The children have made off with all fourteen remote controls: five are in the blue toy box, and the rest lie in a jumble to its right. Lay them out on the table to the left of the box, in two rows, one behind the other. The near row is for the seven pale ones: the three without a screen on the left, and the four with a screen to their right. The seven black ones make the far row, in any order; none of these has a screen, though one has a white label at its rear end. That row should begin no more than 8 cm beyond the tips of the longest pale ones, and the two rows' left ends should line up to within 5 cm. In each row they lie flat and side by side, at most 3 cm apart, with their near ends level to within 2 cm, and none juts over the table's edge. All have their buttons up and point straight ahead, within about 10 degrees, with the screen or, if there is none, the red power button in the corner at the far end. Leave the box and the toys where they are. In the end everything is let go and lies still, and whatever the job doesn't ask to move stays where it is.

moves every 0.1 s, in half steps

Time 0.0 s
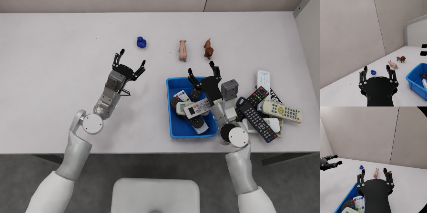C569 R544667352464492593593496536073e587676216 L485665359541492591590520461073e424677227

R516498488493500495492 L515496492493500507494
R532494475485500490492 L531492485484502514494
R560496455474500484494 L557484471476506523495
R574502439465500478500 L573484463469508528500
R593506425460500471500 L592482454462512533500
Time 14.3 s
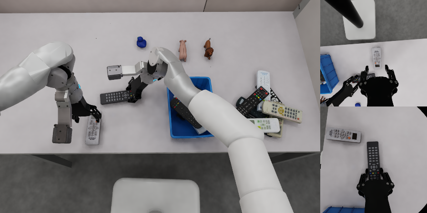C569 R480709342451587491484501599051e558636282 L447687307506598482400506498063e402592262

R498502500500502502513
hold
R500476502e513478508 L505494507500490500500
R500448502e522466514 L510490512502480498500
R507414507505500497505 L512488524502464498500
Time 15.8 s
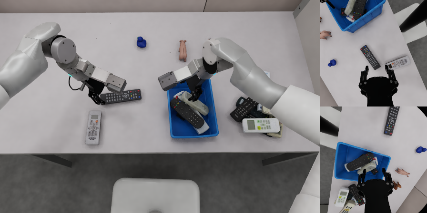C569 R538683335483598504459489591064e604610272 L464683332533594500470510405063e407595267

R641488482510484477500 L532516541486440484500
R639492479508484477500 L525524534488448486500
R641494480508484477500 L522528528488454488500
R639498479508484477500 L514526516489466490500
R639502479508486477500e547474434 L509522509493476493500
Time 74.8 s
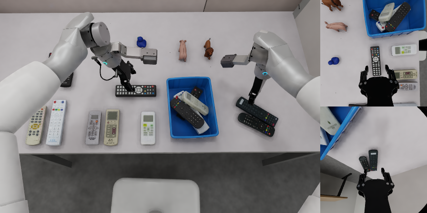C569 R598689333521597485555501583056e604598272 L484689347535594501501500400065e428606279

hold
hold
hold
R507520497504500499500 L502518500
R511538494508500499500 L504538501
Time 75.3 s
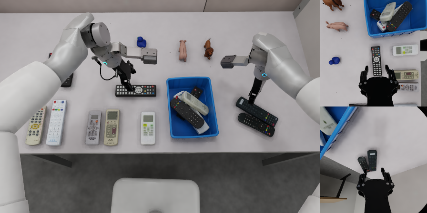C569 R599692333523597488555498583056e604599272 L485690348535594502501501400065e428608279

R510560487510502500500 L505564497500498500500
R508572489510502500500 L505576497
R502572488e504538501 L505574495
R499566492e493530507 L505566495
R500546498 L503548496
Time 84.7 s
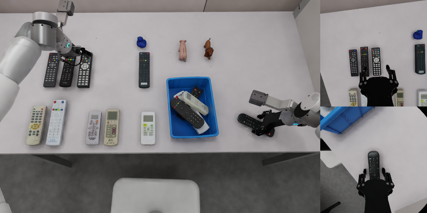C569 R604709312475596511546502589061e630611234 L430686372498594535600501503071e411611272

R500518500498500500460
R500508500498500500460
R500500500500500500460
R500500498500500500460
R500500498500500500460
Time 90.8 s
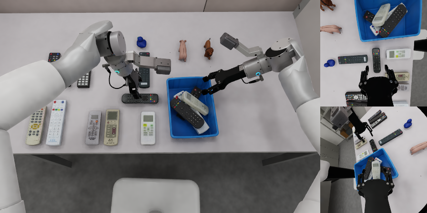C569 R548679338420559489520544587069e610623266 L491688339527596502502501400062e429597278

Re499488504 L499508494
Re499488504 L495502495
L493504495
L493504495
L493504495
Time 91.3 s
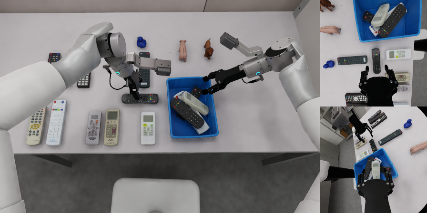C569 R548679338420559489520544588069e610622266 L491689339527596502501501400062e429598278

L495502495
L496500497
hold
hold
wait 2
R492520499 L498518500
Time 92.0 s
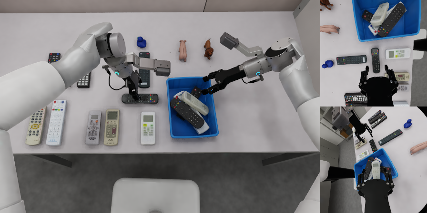C569 R548679338420559489520544587069e610622266 L491689338527596501501500400062e429597278

R486540496498498502500 L498538502502500500500
R474564488495496503500 L496562499504500501500
R468576487495496503500 L496574499
R462570484 L499574496
R458558481 L500566498
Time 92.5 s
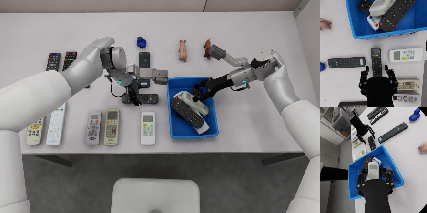C569 R542692337419557487518545587069e605628268 L490702339527596503501503400062e430605279

R466540483 L502548498
R472530485e491504507 L500536498
R485514494498500502460e495494507 L502518500502500500460e498520500
R495506495498498500460 L500508500502500500460e496512499
R500500500500500500460 L504502499500500500460
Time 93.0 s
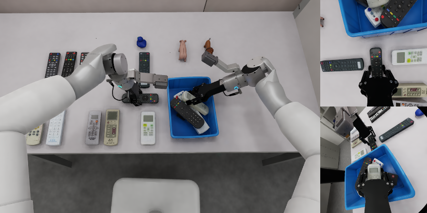C569 R537698335419557487518546587050e604629269 L490709339527596504501503400042e431610280

R498500498500500500460 L502500498500500500460
R498500498500500500460 L502500498500500500460
R498500498500498500460 L500502500500500500460
R496478499 L500482500
R494458499 L500460500
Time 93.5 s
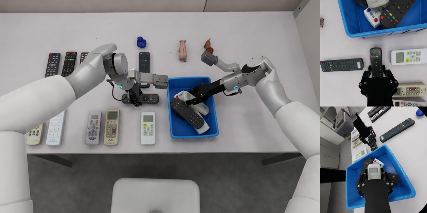C569 R537696334419557486518547587050e604628269 L490708338526596503501503400042e430609280

R490422502e523456496 L491440509500490502490
R485396504e525448494 L483434518498478502490
R460418494497512483490 L462448533497458504490
R436448482491526470490 L445466544497440506490
R411478464490532462490 L434478548497434506490
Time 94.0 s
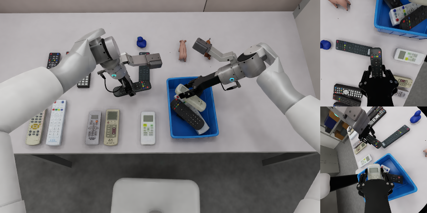C569 R528681333427568494538547580050e608620268 L481696345521597509536501407042e426604278

R402500464490538458490 L433480550499434506490
R396518455490542458490 L434486548499436504490e479528495
R388526452491550454490e430526548 L436490547500436502490e481534495
R381534445492562448490e407500564 L438494547500434498490
R373544433493572440490e372496577 L436496547502434498490
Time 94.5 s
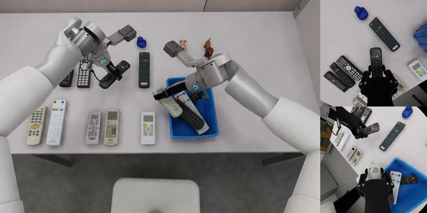C569 R508682332442580513568539562050e599624273 L463693358509598518582503443042e422610277

R371558417492584432490e335506581 L434500546505434497490
R374572401491594428490e298520577 L436506545505434495490
R390582392493596430490e284532563 L443514540505440495490e504516501
R405586386494590436490e277540540 L450520537507448497490e508506503
R431574398496570451490e316526522 L459520526506464503490
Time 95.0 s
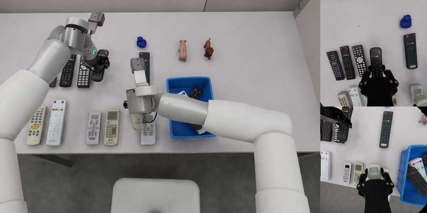C569 R486694323486592536599510514050e570628284 L449696368501597525600501492042e421617277

R451556427500540472490e373504506 L475522514504472499490
R483524481504514488490 L493514505502486498490
R501504504 L498504502
hold
hold
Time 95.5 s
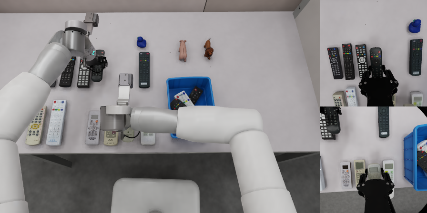C569 R482699318498593538600501502050e556628285 L447698369499596527600501501042e422619276

hold
R500516498504500503490 L500516502
R500534498505502505490 L500534500
R503550494503502505490 L501548496
R503552496503500505490e508540487 L501550496
R505542497e506536487 L500540498
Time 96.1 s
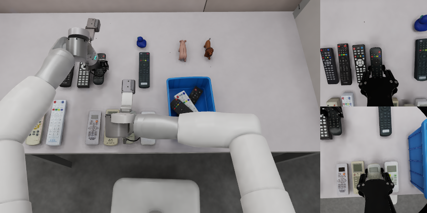C569 R482708318496591542600504501050e557633283 L447706370499596527600501502042e424622277

R503532494 L500530498
R498514500498500500514 L500514500500500500514
R500506500500500500509 L500506498500500500509
R500502498500500500507 L500502498500500500507
hold
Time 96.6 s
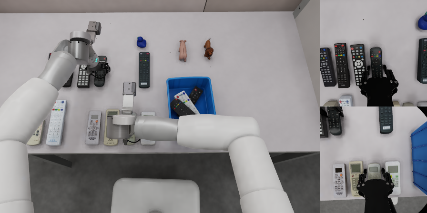C569 R482710318496591542600504501058e557635282 L447709370499596527600501502051e425624277

R500478498 L500482500
R500454498 L500462500e490474500
R522428501502488502500 L484434501500500500522e476460496
R549418500504478503500 L462422500500500502522
R589422498508466501500e626458498 L447422502502500502514
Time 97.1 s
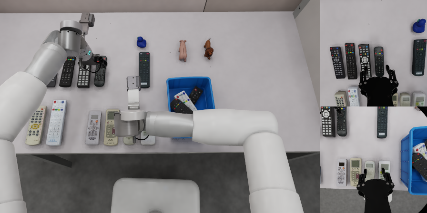C569 R489697316491591541599504513058e570629283 L442696369498596526600501502070e420617276

R612430493510454502500 L447428502
R629440492510452502500 L458446499
R631442492512452500500 L469460501
R633450489514452498500 L488480500
R633454489516454499500 L496492501
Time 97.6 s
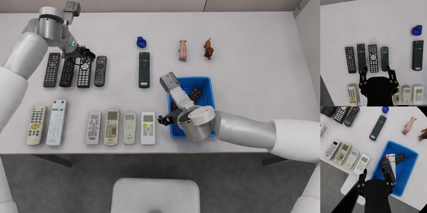C569 R521683314471586542583500556058e608617268 L434686370498596527600501502071e415612274

R625468489516462499500
R615480492514468500500
R582500493508476499500
R561512497506486499500
R527512496504492501500e515506466
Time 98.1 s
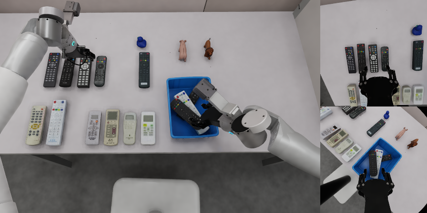C569 R542681314461581543567493574058e627611244 L434686370498596527600501502071e415612274

R511508496
R499500496
hold
hold
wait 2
R487510506505500493500
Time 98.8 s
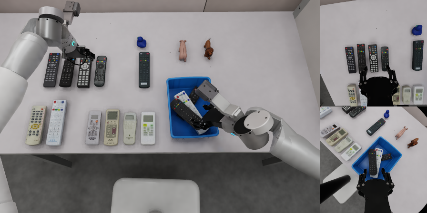C569 R543681314462581544567491574058e626613243 L434686370498596527600501502071e415612274

R476520510510502485500
R456534509515502480500
R449544512518502476500
R457556514516500478500
R473562518513502482500
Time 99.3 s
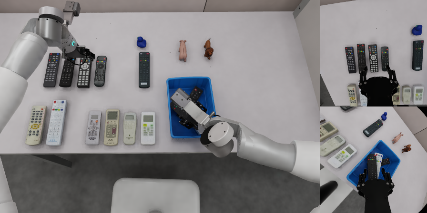C569 R534690319478578558565468568058e617621258 L434686370498596527600501502071e415612274

R489560519506502489500
R496556515
R504542515e492524501
R503532509e494522497
R501516504500500502460
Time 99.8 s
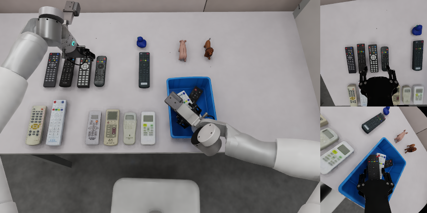C569 R533700322481578559564464568052e613627261 L434686370498596527600501502071e415612274

R500506502500500502460
R502502500500502500460
R502502500500502500460
R500502500500500500460
R500502500500500500460
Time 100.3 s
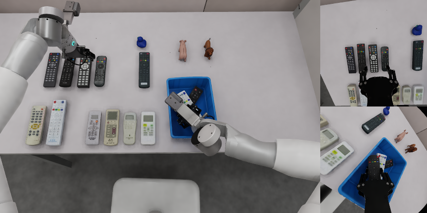C569 R533700323480578559565465568045e613627261 L434686370498596527600501502071e415612274

R502482500
R506460501
R507420505
R509398506
R457424530497500506490
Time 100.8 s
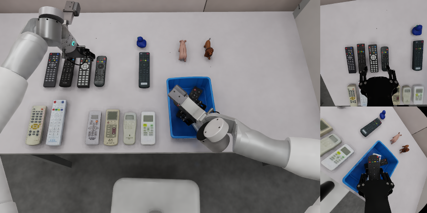C569 R535689322481579558565466568045e616622260 L434686370498596527600501502071e415612274

R405462552490500511490
R375490563488500512490
R376500566488500512490
R375512561486500512490
R377514562486502512490
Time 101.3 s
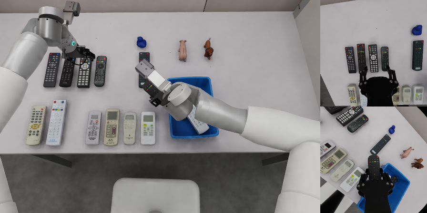C569 R507687335473584548568481571045e593625277 L434686370498596527600501502071e415612274

R379522560486502512490
R382526558486502512490
R397532553486502510490
R412534547489502508490
R444536534491502505490
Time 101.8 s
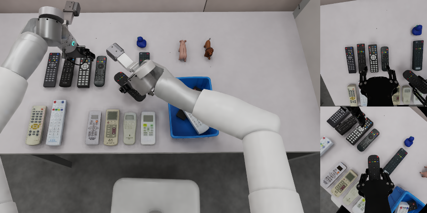C569 R477696348464586536569499572045e564627285 L434686370498596527600501502071e415612274

R464532521493502503490
R486518512
R495506503
hold
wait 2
R498516500502498500490
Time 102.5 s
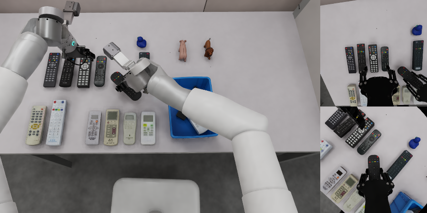C569 R474699351463586535570501572045e557628285 L434686370498596527600501502071e415612274

R496532499
R499546496
R500546498
R502536498
R502528498
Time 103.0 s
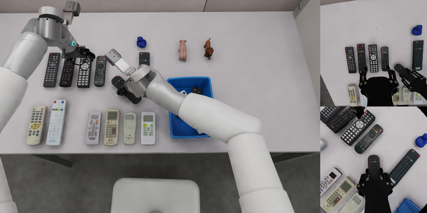C569 R474708351463586535569501572045e555631284 L434686370498596527600501502071e415612274

R500514500500498500514
R500506498500498500514
R500500500500500500512
Le502488500
R502476500 L507494497500510502488e504482503
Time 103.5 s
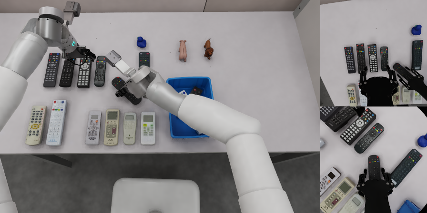C569 R474709350463586534569501573058e556631283 L434686369499596527600501500069e415611274

R500454500 L507490495499520508488
R521432493500502500510 L522490487498532512492
R548426481498504500510 L533490483498542516500
R584436469496508499507 L544490479497554518500
R604446456494510501500 L544492479497558520500e519448505
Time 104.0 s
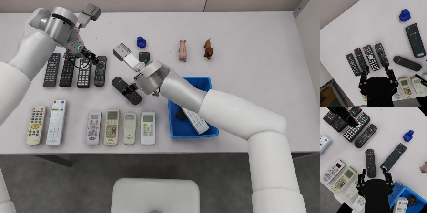C569 R487694345465588534572502569067e571628283 L441684366496596527592514465060e417605275

R619458450494510501500 L544494475495560521500e529438507
R620460448494508499500 L536492477494560525500
R622464446494510499500 L538496476492558523500
R622466448496510499500 L540498476492558523500
R623472449494510499500 L538498476492560523500
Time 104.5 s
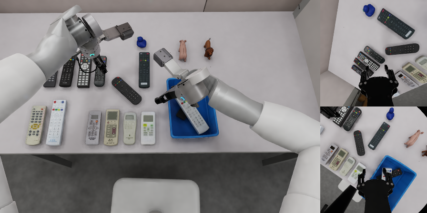C569 R517686332469590531578505562068e600624273 L453682361490596526556527422060e425593276

R624476447494510497500e598460432 L538498476492560523500
R612484455496510497500e584460432 L537500473490558523500
R602494459496508497500 L537502473488558522500e522494503
R572508469496506499500 L536504475488558522500e515504504
R550518478498506500500 L547510471487558518500
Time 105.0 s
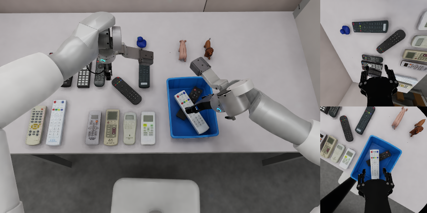C569 R542684322473591531583506556068e617618258 L463682356485595526502526404060e433589277

R523514485 L545512471487560520500
R509506493 L539510474486558522500
Re499484504 L534512475486556522500e521514507
Re499480504 L534514475484556522500e517524509
L537526473483550516500
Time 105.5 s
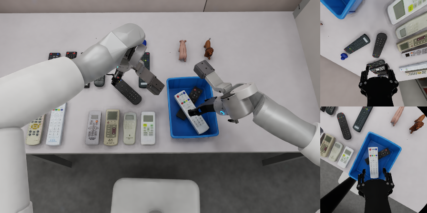C569 R543685321473591530583506555068e619616256 L474685350480595525448511415060e440590278

L527526480487544516500
L512522486490532515500
L504520488490524511500e505522507
L497512493495512505500e495520505
Re499486504 L497510491
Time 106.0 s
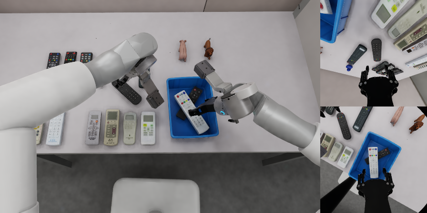C569 R544685321473591530583506555068e619615256 L477688348478594524430502429060e444593280

Re499488504 L495504495
L494502497
L494502497
L494502497
L494502497
L496502497
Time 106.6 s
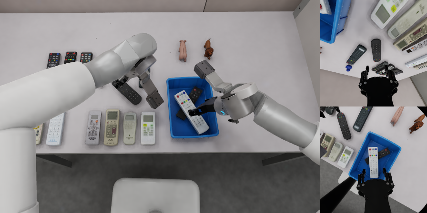C569 R544685321473591530583506555068e619614257 L477689347478594524430501429060e443593279

hold
hold
hold
L496520499
L494540499
R493518507 L494562499
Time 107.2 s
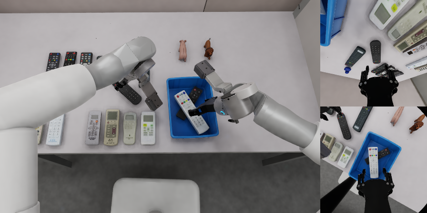C569 R543686322473591531583506555068e619615257 L476694347478595524430501429060e443596280

R488536514500500502500 L494572501
R485560516497500504500 L498572498e503562509
R485574518499500506500 L498564498e501562506
R488574512 L505550495
R491568505 L504536499
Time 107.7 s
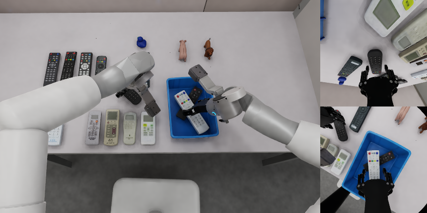C569 R540700326469590531583509555068e615620261 L475709347477595523430501429060e444607282

R493550503 L504516503500500500460
R496538501 L502506502500500502460
R498520502498500500460 L502500502500500502460
R498510498498500500460 L502500500500500500460e494510499
R500502498500500500460 L502500500500500500460e492510501
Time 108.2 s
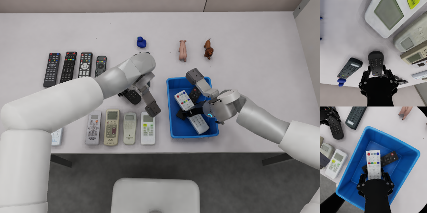C569 R539706327469590530583509555048e613623262 L475710347476594523430500429045e445609282

R500502498500500500460 L502502498500498498460
R500502498500500498460 L502484500
R500502500500500498460 L502468500
R496484499 L491454517500516500490
R494464499 L485450530498530498490
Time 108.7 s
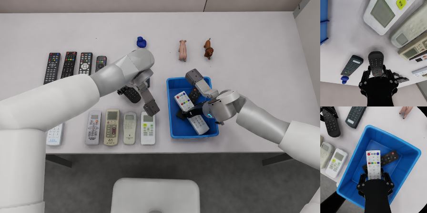C569 R539704326470591529583509555048e613622263 L475704348479595523425500434045e442606281

R487432506502498500490 L470450548500544498490
R480412511502494498490 L464454559500554498490
R440416521503474492490 L456462564500556500490
R402426529502458486490 L453466569502554500490
R379438534502450486490 L456484562504546503490
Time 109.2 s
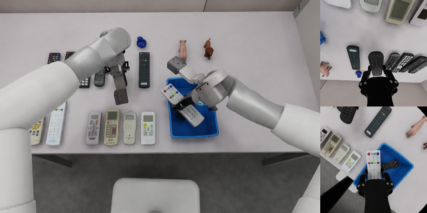C569 R528689327471593523573506569048e607617270 L468696360493596529403501474045e437602280

R379444538502450488490 L459500554506540503490e488528500
R428466523501472494490e432454544 L473518532504530503490e488534500
R478484513502494498490e475454516 L486524514502518498490
R509498509 L495514505502510500490
R501496504 L491504503
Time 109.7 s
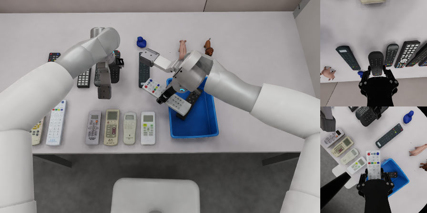C569 R513683331472594517556502583048e593609280 L463698368500595533400500498045e435606280

R498496502 L495500503
R500496502 L495500503
L495500503
L495500503
hold
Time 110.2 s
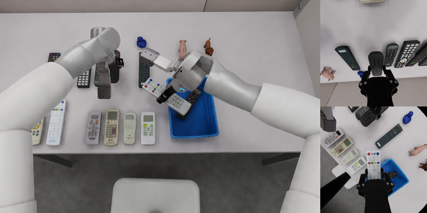C569 R513682331472594517556502583048e593609280 L462698368499594533400500499045e435607281

hold
hold
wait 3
L500518500
L502534502
L506548501500500498490
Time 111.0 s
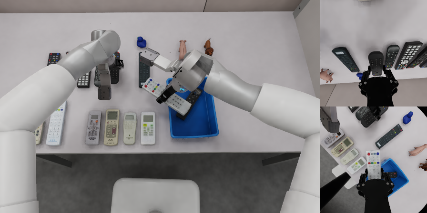C569 R513682331472594517556502583048e593608280 L462703369500594533400500498045e436609281

Re493460503 L504550501
Re491452503 L500540500
R506500503 L502528500
R500482498 L502514500500500500514
R500460500e495446495 L502506500500500500509e496512499
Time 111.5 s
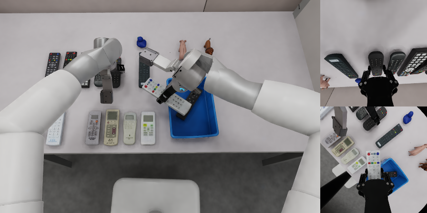C569 R513682331472595517556502583048e592604280 L462710368500594533400500498045e438614281

R485448508517502509490e510442487 L502500502500500500507e494510499
R475452514534504515490 L504502499
R460474510545504523490 L502482498
R444484511554504531490 L500464498
R422524504551500526490 L479444503
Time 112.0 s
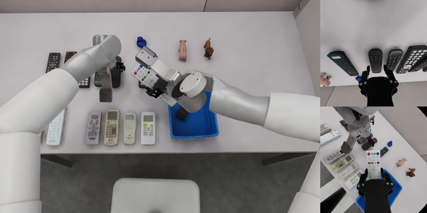C569 R503670337458577549560483578048e597601277 L462707368499595533400500498053e436614281

R412558504543498521490 L459436502
R428598495503484494490 L429432501502500498514
R459618493469474467490e418514534 L417434501500500498514
R482584509462470460490e416484529 L417446501500500500510
R491562507459468463490 L431454503
